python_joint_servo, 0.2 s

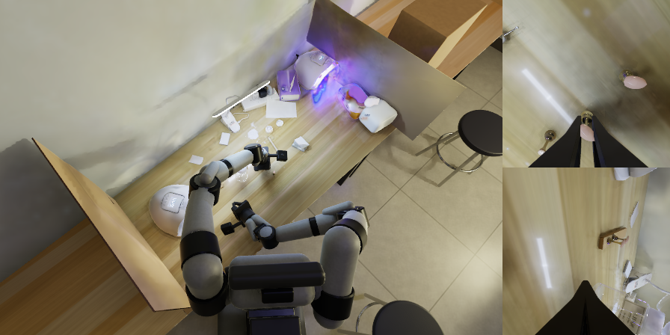R joints -36 26 -100 -112 -41 57 -1, 322 103 48, 67 49 -55, 45 32 83, 0. L joints -64 1 -86 -52 25 29 -41, 503 -32 22, 5 -22 -97, -100 1 -6, 9. Camera -39 50 1174, 42 -2 -91, -4 -100 0
right.servo_j([-0.622, 0.456, -1.738, -1.954, -0.712, 1.003, -0.022])
right.gripper.move(0.000)
left.servo_j([-1.112, 0.025, -1.499, -0.916, 0.442, 0.506, -0.718])
left.gripper.move(0.009)

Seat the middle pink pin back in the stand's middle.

left.servo_j([-1.224, 0.099, -1.502, -1.043, 0.516, 0.557, -0.749])
left.gripper.move(0.003)
